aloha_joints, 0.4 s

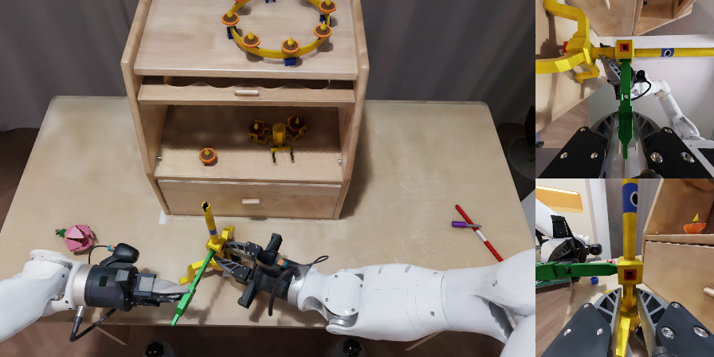R joints -20 -50 -39 -96 62 -37 -8, 394 50 93, 41 89 -18, 91 -42 0, 19. L joints 46 -30 -1 -79 -102 43 -68, 300 103 131, -8 -100 -1, 0 -1 100, 20. Camera 94 -45 861, 52 -1 -85, -1 -100 0
[0.808, -0.531, -0.014, -1.374, -1.777, 0.752, -1.180, 0.22, -0.342, -0.865, -0.678, -1.679, 1.087, -0.642, -0.139, 0.22]

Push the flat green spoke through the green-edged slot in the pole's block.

[0.795, -0.556, -0.011, -1.346, -1.784, 0.763, -1.177, 0.00, -0.342, -0.865, -0.678, -1.679, 1.087, -0.642, -0.139, 0.21]
